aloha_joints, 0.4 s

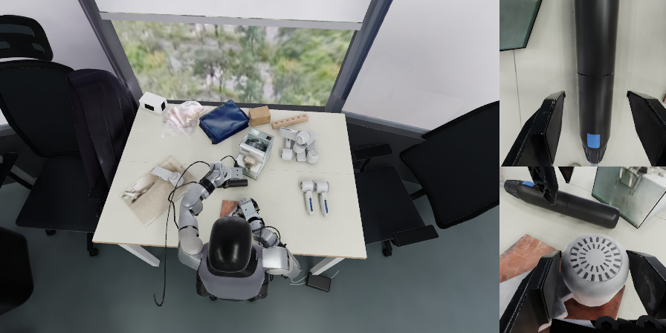R joints -10 -23 33 -43 26 53 -29, 272 -24 60, 85 34 -39, 42 -90 14, 55. L joints -81 27 -60 39 4 41 -72, 375 69 48, 15 -13 -98, -98 -12 -13, 51. Camera -177 -44 1176, 49 1 -87, 6 -100 2
[-1.405, 0.465, -1.051, 0.679, 0.069, 0.719, -1.249, 0.64, -0.166, -0.403, 0.577, -0.747, 0.456, 0.922, -0.499, 0.69]

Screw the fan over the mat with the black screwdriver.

[-1.373, 0.359, -1.050, 0.905, 0.074, 0.581, -1.167, 0.65, -0.161, -0.410, 0.603, -0.708, 0.427, 0.872, -0.490, 0.18]
